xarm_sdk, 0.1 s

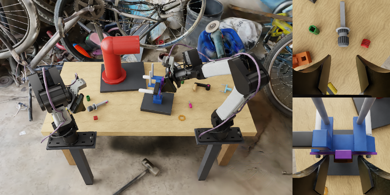R 246 -98 547, 21 84 -50, 97 -24 0, 57. L 191 313 477, 44 -62 -65, -81 -59 2, 50. Camera -578 26 1402, 66 -3 -75, -4 -100 0
right.set_servo_cartesian([245.9, -97.8, 547.3, -179.7, -60.1, 75.6])
right.set_gripper_position(557)
left.set_servo_cartesian([191.1, 312.5, 477.1, 178.7, -49.6, -53.0])
left.set_gripper_position(486)

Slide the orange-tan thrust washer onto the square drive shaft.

right.set_servo_cartesian([246.0, -97.7, 547.4, -180.0, -60.1, 75.8])
right.set_gripper_position(556)
left.set_servo_cartesian([195.2, 309.9, 483.0, 181.0, -51.0, -54.4])
left.set_gripper_position(507)
